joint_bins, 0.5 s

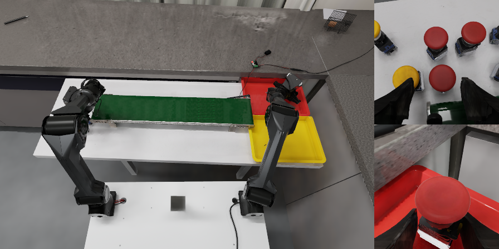R joints -18 142 -98 81 -33 -59, 543 -587 35, 50 -72 -47, -82 -57 0, 44. L joints 2 108 -72 43 57 -101, 370 425 115, 9 59 -80, 98 -18 -1, 48. Camera -153 -37 896, 50 0 -87, -1 -100 0

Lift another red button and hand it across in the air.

128 128 128 128 128 128 30 127 128 129 128 127 129 123
